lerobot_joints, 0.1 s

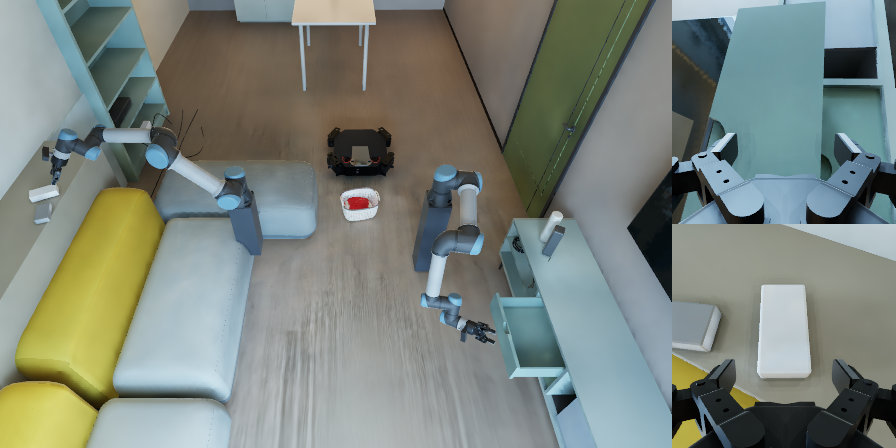R joints -274 -44 46 -126 -72 -24, 148 -1523 785, 27 -55 -79, -90 -44 0, 85. L joints -190 6 62 -92 27 -68, 762 825 188, 56 81 19, 10 15 -98, 85. Camera 1858 -15 2311, -67 0 -74, 0 100 0
{"right_j1.pos": -273.9, "right_j2.pos": -44.2, "right_j3.pos": 46.1, "right_j4.pos": -125.7, "right_j5.pos": -72.2, "right_j6.pos": -24.3, "right_grip.pos": 100, "left_j1.pos": -190.3, "left_j2.pos": 6.1, "left_j3.pos": 61.7, "left_j4.pos": -92.3, "left_j5.pos": 26.6, "left_j6.pos": -67.9, "left_grip.pos": 100}

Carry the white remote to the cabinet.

{"right_j1.pos": -273.9, "right_j2.pos": -44.2, "right_j3.pos": 46.1, "right_j4.pos": -125.7, "right_j5.pos": -72.2, "right_j6.pos": -24.3, "right_grip.pos": 100, "left_j1.pos": -194.9, "left_j2.pos": 5.2, "left_j3.pos": 64.0, "left_j4.pos": -97.7, "left_j5.pos": 22.7, "left_j6.pos": -63.3, "left_grip.pos": 100}
